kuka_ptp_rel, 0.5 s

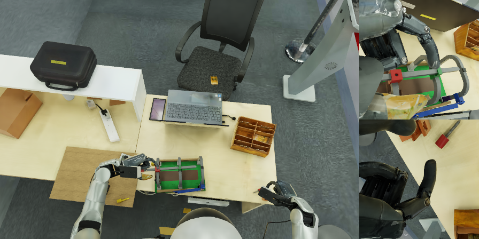R joints 1 -32 -16 -102 36 42 -1, 319 -393 107, 3 40 -92, 100 -3 2, 33, tips 26 107 127, 18 147 136, 2 107 74, -19 110 78, -39 109 74. L joints -29 22 -9 -95 0 -58 -8, 344 157 281, -45 -77 -46, -87 49 2, 36, tips 55 -109 117, 59 -152 130, 28 -105 68, 7 -114 72, -12 -119 68. Camera 74 43 1320, 46 1 -89, 5 -100 1

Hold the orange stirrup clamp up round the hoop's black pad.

R: PTP_REL {A1 1.48, A2 -2.63, A3 -0.88, A4 9.71, A5 2.50, A6 -6.60, A7 -7.51}
R: GRIP(37.6)
L: GRIP(40.1)
